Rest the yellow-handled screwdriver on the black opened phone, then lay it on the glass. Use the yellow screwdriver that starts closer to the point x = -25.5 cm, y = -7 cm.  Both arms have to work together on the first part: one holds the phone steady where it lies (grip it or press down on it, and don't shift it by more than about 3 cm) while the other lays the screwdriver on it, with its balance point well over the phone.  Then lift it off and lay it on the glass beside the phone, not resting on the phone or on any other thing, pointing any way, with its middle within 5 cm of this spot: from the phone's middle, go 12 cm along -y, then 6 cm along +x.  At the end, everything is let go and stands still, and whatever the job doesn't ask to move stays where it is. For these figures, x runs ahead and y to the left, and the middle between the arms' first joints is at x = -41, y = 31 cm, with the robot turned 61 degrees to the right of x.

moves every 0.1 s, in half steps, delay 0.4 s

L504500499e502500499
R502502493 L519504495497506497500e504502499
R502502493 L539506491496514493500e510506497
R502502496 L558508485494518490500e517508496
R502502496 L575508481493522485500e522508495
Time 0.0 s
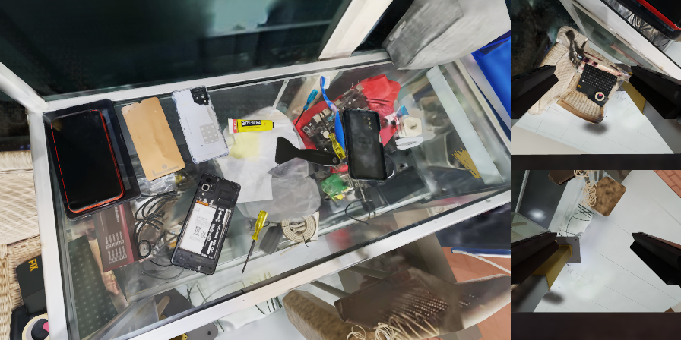C571 R609593131500600501576500435091e615541081 L415593268502600500576498435091e370547278

R502502496 L588508481493526482500e526510494
L598508483495530481500e530510493
L608506482496532480500e535510492
L615504484499532477500e536510490
L622504489502534475500e535512489
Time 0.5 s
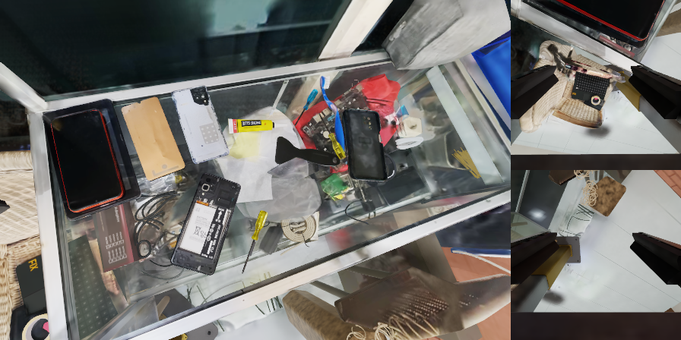C571 R608593131500600501576500435091e615541081 L430594265512599494564488424091e374548278

L621504492507534474500e537514487
L618504497509534474500e535514486
L615504500511534475500e535512486
L609504502513530476500e535512486
L602502506516528479500e534512484
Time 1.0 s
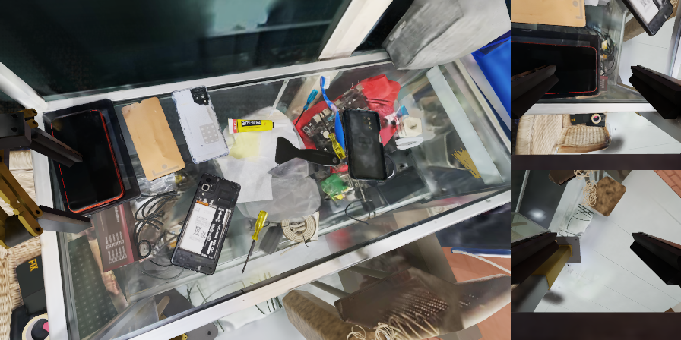C571 R608593131500600501576500435091e615541081 L460594263531594488534477409091e383551276

L590502508517528480500e531510484
L580502505517524483500e527508485
L568502506517520486500e522506489
L554504505514516488500e518506490
L537504503509512492500e514506491
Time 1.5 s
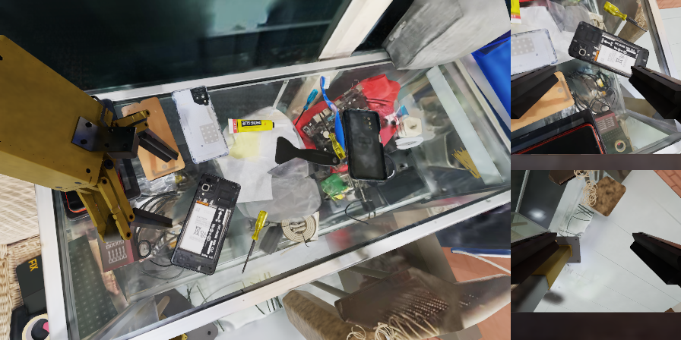C571 R608593131500600501576500435091e615541081 L490594265549587488500486401091e391553272

L521504500505506496500e508504494
L509502498e503502497
L500504497
L499504498
L499504498
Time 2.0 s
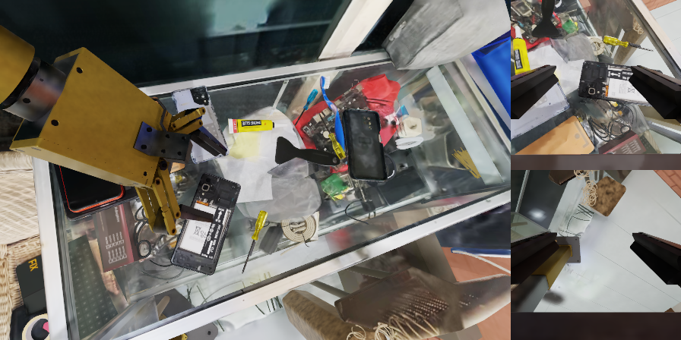C571 R608593131500600501576500435091e615541081 L504593267557582491485499401091e396554270

hold
L497502497
L499502498
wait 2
R498502510e498500504
R490512535503502497500e491504518
R477522569507502496500e484508537
R463530602510502494500e474510553
R451536628514502491500e466506571
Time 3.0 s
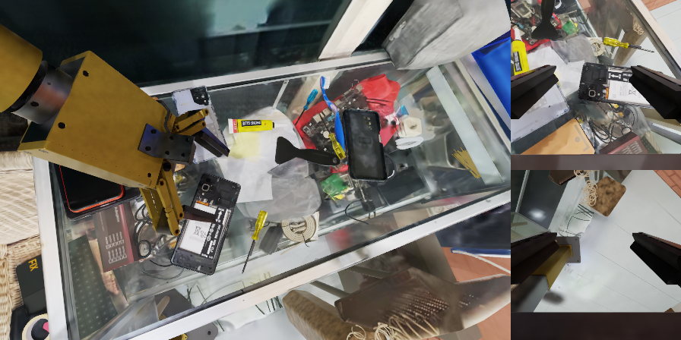C571 R608593131500600500576500435091e615541082 L505594267557582491484500401091e396555269

R436536651517498486500e456502581
R423530667521496482500e447496592
R409518681526492478500e438488597
R397504689532488476500e428480597
R383486693536482472500e421472595
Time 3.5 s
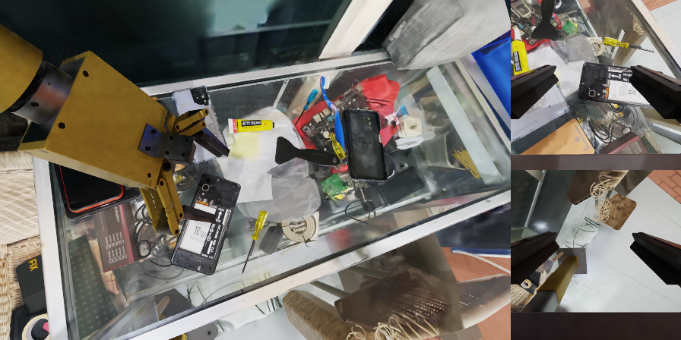C571 R601600155507599509574501432091e609543093 L505594267557582491484499401091e396555269

R372470689541476471500e416464589
R358450680544472471500e414458581
R348434665545468473500e413452571
R342424644543464474500e415452561
R344424619540464476500e422454550
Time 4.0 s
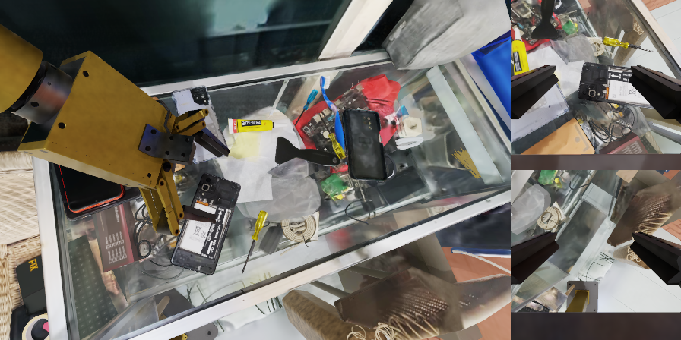C571 R578602203526589538579504438091e592539116 L505594267557582491484500401091e396555269

R350428592536466480500e429458539
R371438567528470484500e441464529
R398454544521476488500e456472519
R438472523512486493500e472482510
R475488508505494496500e488492505
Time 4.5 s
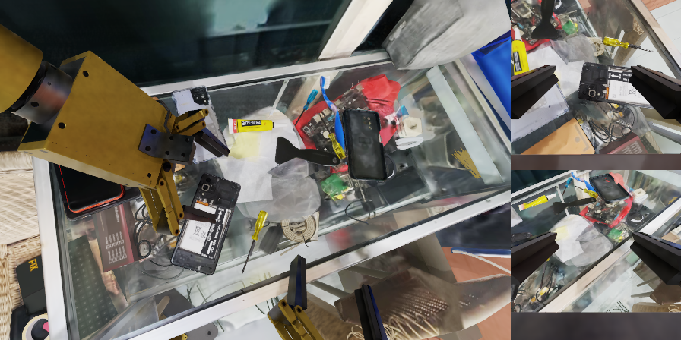C571 R540586241526560576593504464091e573528131 L505594267557582491484500401091e396555269

R494496502
hold
hold
hold
hold
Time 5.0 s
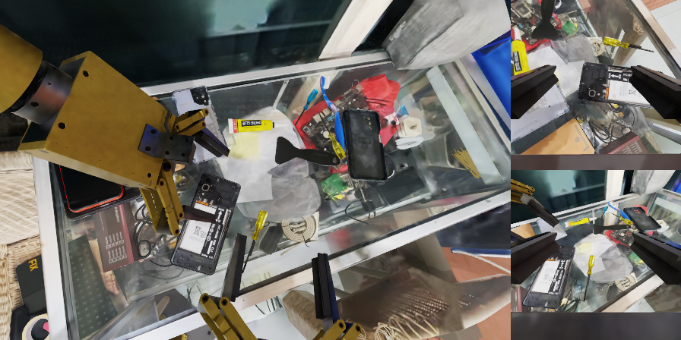C571 R523577249519547586598501478091e564523135 L505594267557582491484500401091e396555269

R501512504500500500460 L500502500500500500460
R499522508500500500460 L502504499500500500460
R499530508500500500465 L500506500500500500460
R498530510498500501485 L500506500500500500460
R498530510 L501506502500500500460
R498528510 L501506502500500500469
R498524507 L500504500500500500488
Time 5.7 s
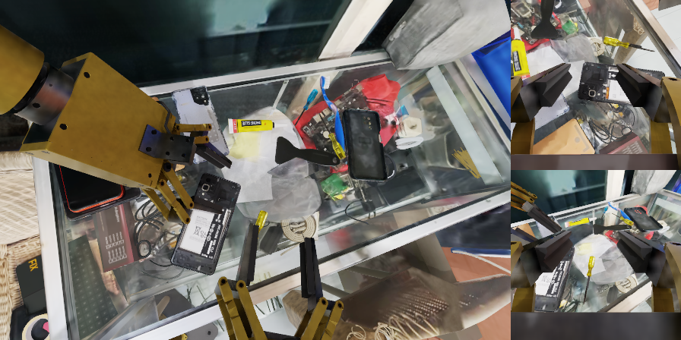C571 R523579250519546587598501478055e563524135 L505594267557582491484499401053e396555269

R498524507 L500504500
R498526510e496528498 L500506500
R498530510500498500500e495532497 L500506500
R499534508 L500506500
R499532508 L501506502
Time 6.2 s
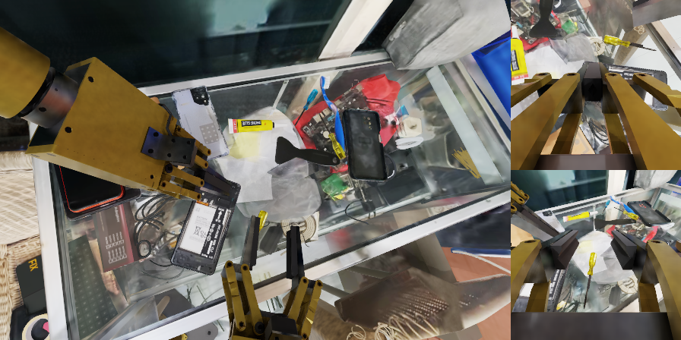C571 R523586253519547586598501478046e561528135 L505595267557582491484500401000e396556269

R499530508 L501506502
R498522507 L500506500
R500524503 L500508500
R500528500 L501512502
R499528498 L501512502
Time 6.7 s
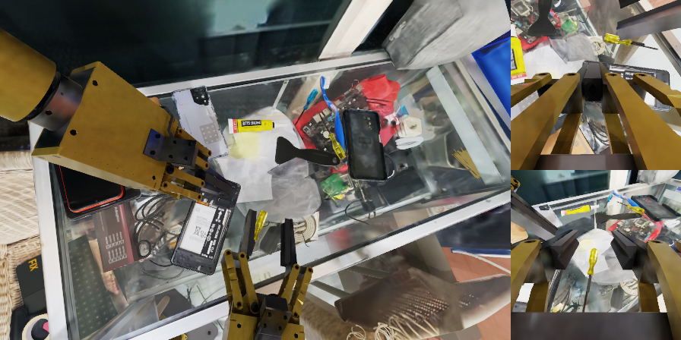C571 R523593256518547587598501479046e560534135 L505597267557582491484500401000e396556269

R499524498e498528494 L500514500
R499520498e498528494 L500516500
R497518497 L499516498
R499512498 L499512498
R500506500500500500460 L500506500
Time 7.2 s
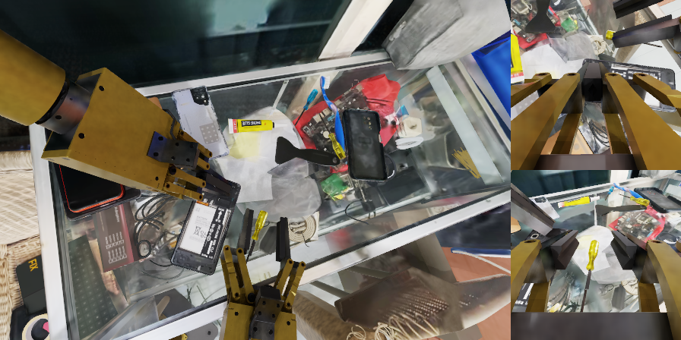C571 R523598257518547587598501479046e558538134 L506599267557582491484500401000e395557268

R500504500500500500460
R502502499500500500466
R499500498500500500485
R500500500500500500488
R500500500500500500488
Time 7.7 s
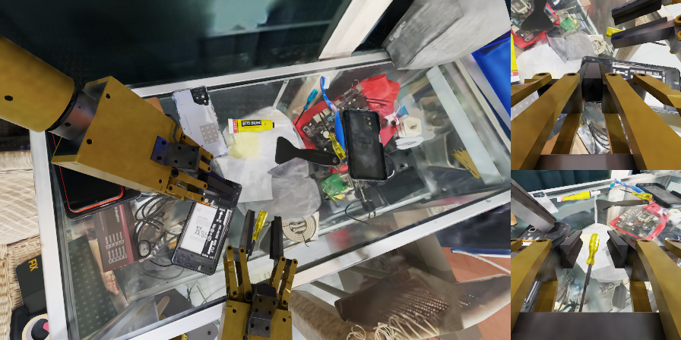C571 R522601257518547587598501479025e558541134 L506601267557581491484500401000e395559268

R502500499499500498488
R499492498
R498484501
R500482500
R501482502
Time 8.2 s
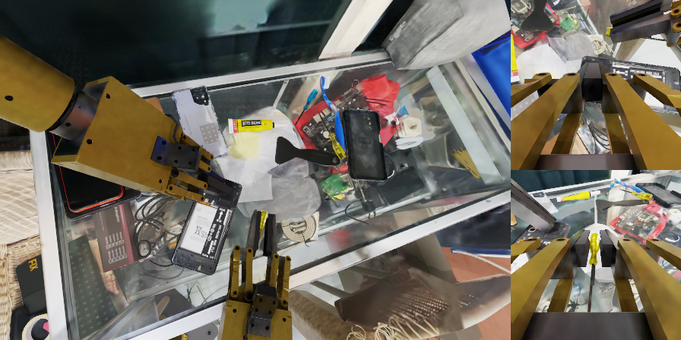C571 R522601257518547587598501479013e558541134 L506601267557581491484500401000e395559268

R501484502e506504498
R503486500e506506498
R502492499
R500492500
R500490500
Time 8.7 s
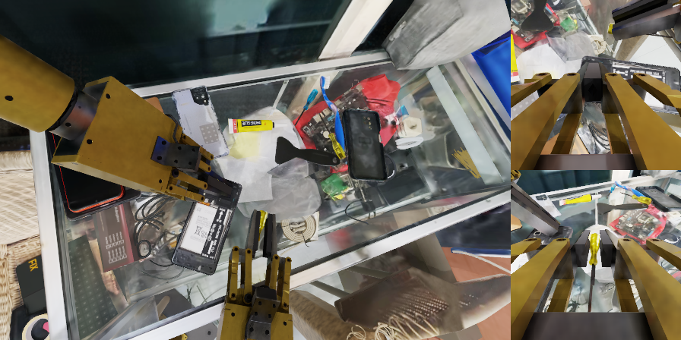C571 R522598257518547586598500479013e558540134 L506601267557581491484500401000e395559268

R500490500
R500490500
R503492500
R503492500
R500494500
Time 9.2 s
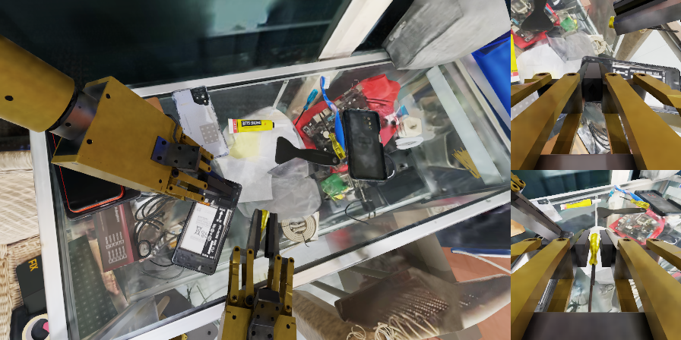C571 R522596256518547586598501479013e558540134 L506601267557581491484500401000e395559268

R500494500
R500494500e503508497
R500494500e503510497
R502498499
R500496500
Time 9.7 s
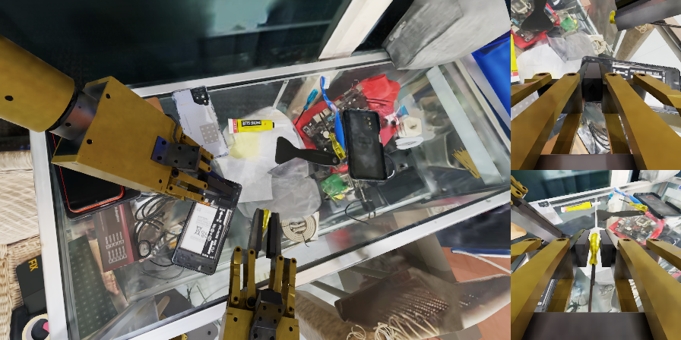C571 R522594256518547586598501479013e559539134 L506601267557581491484500401000e395559268

R500496500
R500496500
R502494499
R500494500
R501496502
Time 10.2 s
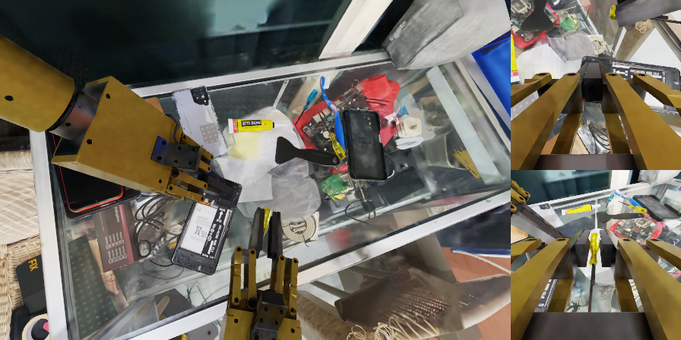C571 R522592257518547586598501479013e559540134 L506601267557581491484500401000e395559268

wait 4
R478504495500496500490e495516497
R427514491500486500490e475552489
R384524483498480501490e452590480
R378526477498482504490e435606469
R410524477498488507490e436596465
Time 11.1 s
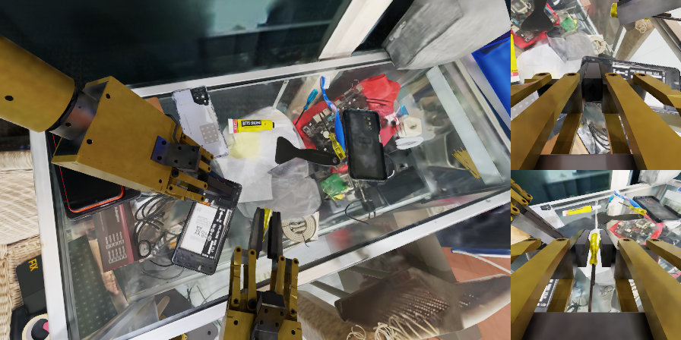C571 R522591257518547587598500480013e558541133 L506601267557581491484500401000e395559268

R450520482497496505490e456564472
R481514490e478528487
R490506498
hold
hold
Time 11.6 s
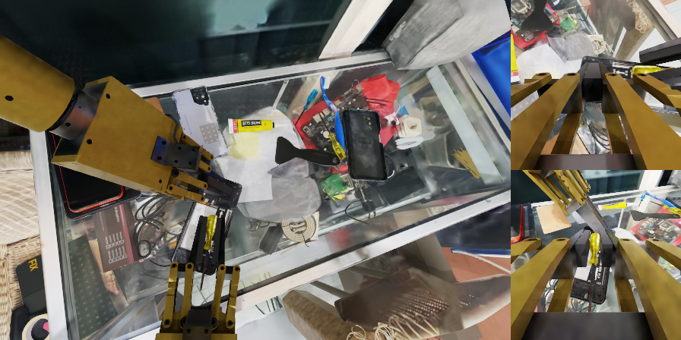C571 R500594253507546588600500493013e547559128 L506601267557581491484500401000e395559268

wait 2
R499504498
R500508500 L500502500
R500508500 L500504500
R502508499
R500508500 L499504498
R500506500 L499504498
R499506498
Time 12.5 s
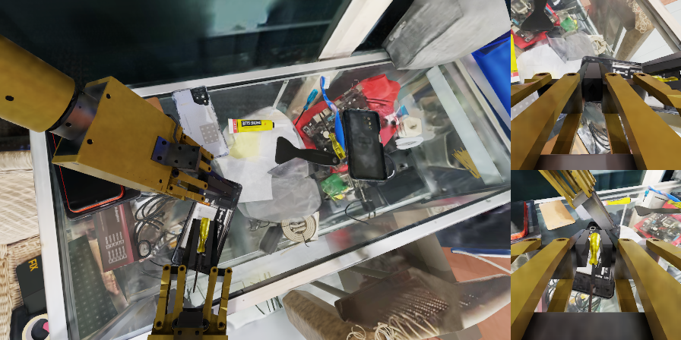C571 R498595253506547588600501493013e545562127 L506601267558581491484500401000e395559268

R500506500
R500506500
R502506499
R502506499
R500506500
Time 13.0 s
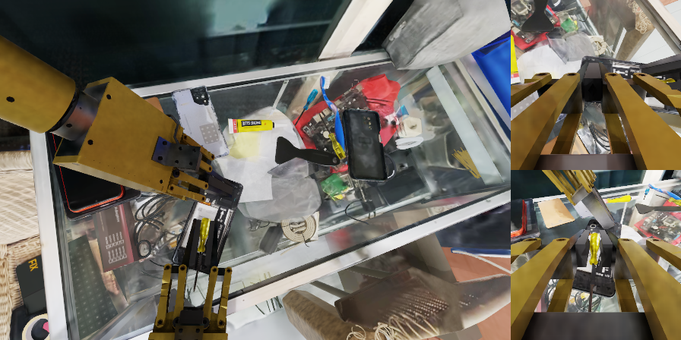C571 R498597253506547588600501493013e544562126 L507601267558581491484500401000e394559268

R500504500
R500506500
R500506500
R499506498e507496502
R500504500500500500524e508494504
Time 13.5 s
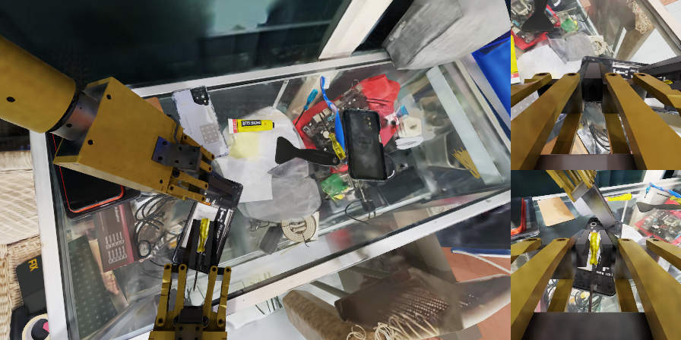C571 R498598253506547588600501493013e544563126 L507601267558581491484500401000e394559268

R501500502502498499524
R503500500500500500520
hold
hold
hold
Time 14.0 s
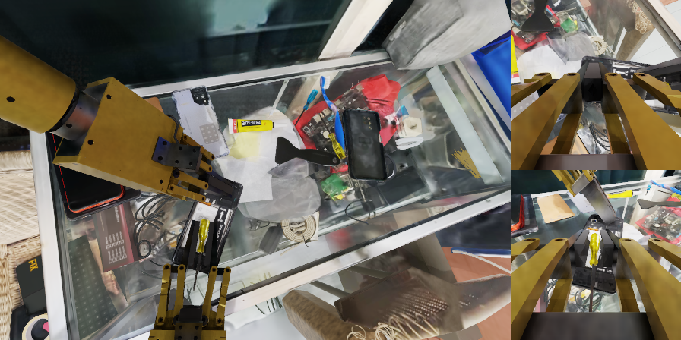C571 R498599253506547588600501493023e545563126 L507601267558581491484500401000e394559268

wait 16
R500500500500500500465
R500500500500500500465
R500500500500500500477
R500500500500500500488 L500502500
R500500500500500500488 L500500500
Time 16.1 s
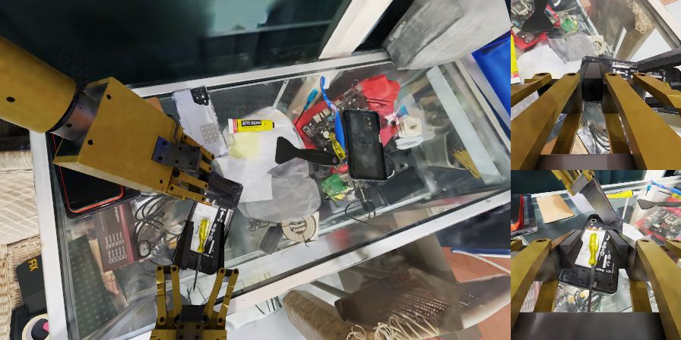C571 R498599253506547588600501493029e545562126 L507601267558581491484500401000e394559268

R500500500500500500488
R497494500 L493490501
R500490500 L486480502
R500488500 L484476503
R500488500 L485474504
R498488501 L485472504
R498488501 L488472505
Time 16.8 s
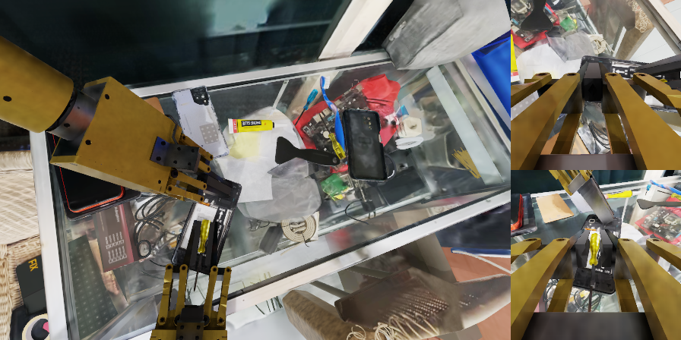C571 R498599253506547588600501493013e545562126 L505601267557582491484500401000e394559268

R500490500 L490474503
R500490500 L487478503
R500490500 L485482504
R500490500 L485486504
R501490502 L488486505
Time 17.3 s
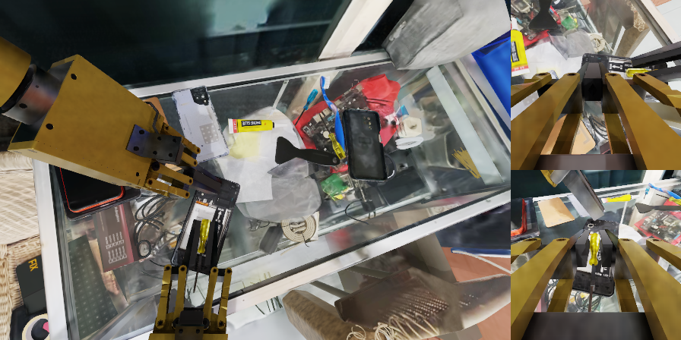C571 R498596253506547588600501493013e545561127 L501596268556582491484500401000e393556270

R501492502 L490488503
R500492500 L491488502
R498494501 L491490502
R498494501 L491490502
R500494500e510490505 L491492502
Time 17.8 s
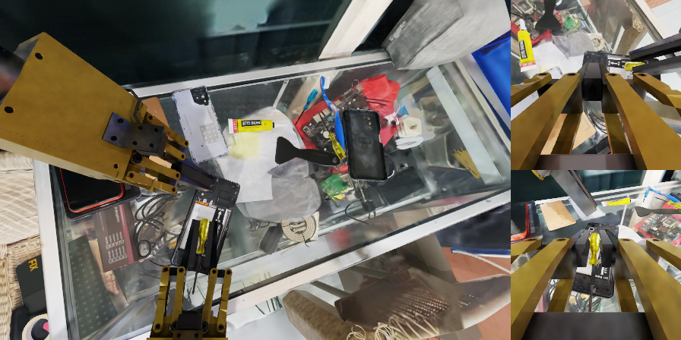C571 R498594253506547588600501493013e546560128 L498592268556582491484500401000e391555271

R500494500e510490505 L494492502
R501494502 L494492502
R500496500 L496492501
L497494503
R500496500 L497494503
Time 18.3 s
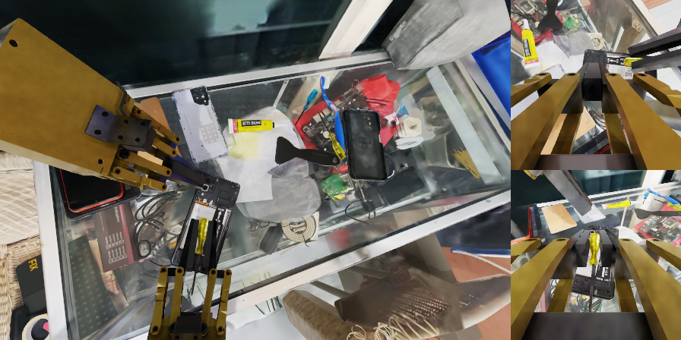C571 R498592253506547588600501493013e546559128 L495590269556582491484500401000e390554272

L496494501
L496496501
R500498500 L497496500
L497494500
R500496500 L498494501
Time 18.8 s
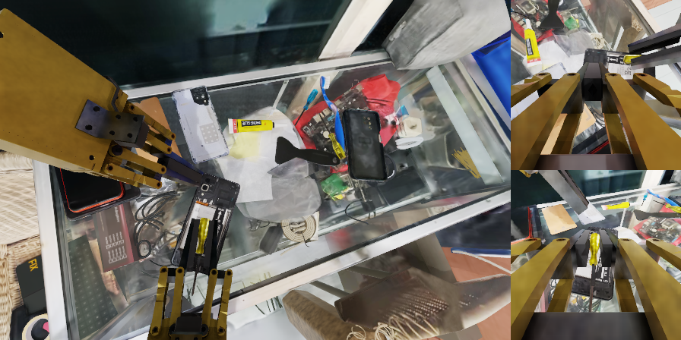C571 R498592253506547588600501493013e546558129 L494589269556582491484500401000e389554272

L497494503
L496496501
R500498500 L496496501
L498496501
R500496500 L498494501
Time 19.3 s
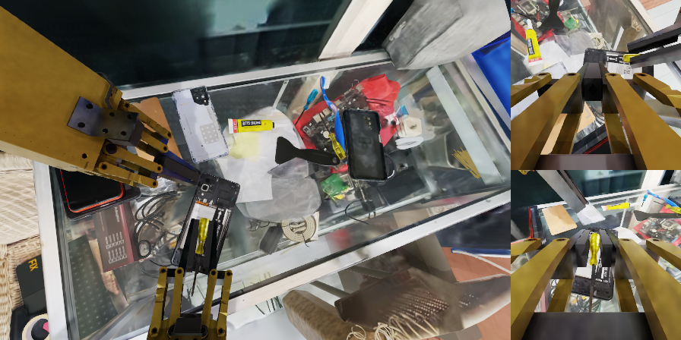C571 R498591253506547588600501493013e546558129 L493588269556582491484500401000e389554273

L498496501
hold
hold
hold
hold
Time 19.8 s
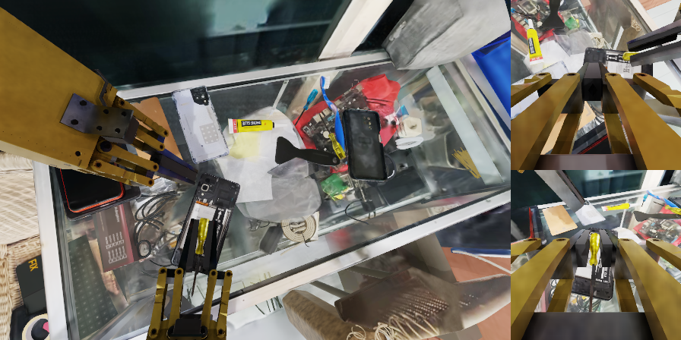C571 R498591253506547588600501493013e546557129 L492587269556582491484500401000e388553273

R502498506e500500500
R507496520500498500490e497500500
R514494538499496498490e493498504
R524494553e487494506
R533494564498496501490e482492507
R537496568498494501490e481490508
R548502569497496503490e479488510
R550508565e478486511
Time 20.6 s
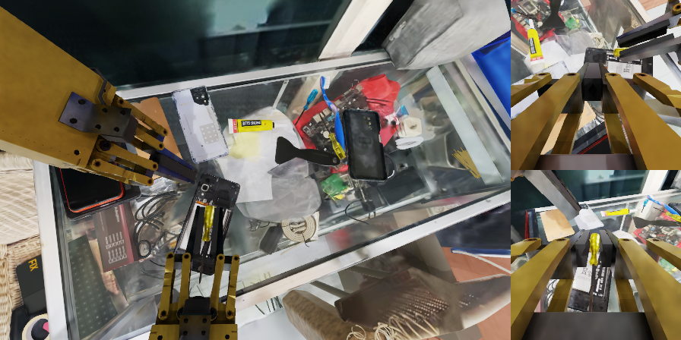C571 R500589258505547588600499495013e545557130 L492587269557582491484500401000e388553273

R549514558500498503490e479486510
R544518549501496504490e484488509
R544524539e485488507
R537526529e485488507
R525524521501500504490e490490506
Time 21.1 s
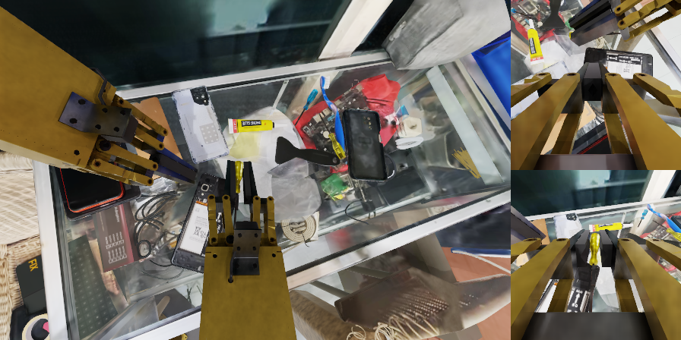C571 R511589276501548588600498500013e540554132 L492587269557582491484500401000e388553273

R517520514e494494502
R512516505e497496503
R503508500e497498500
hold
hold
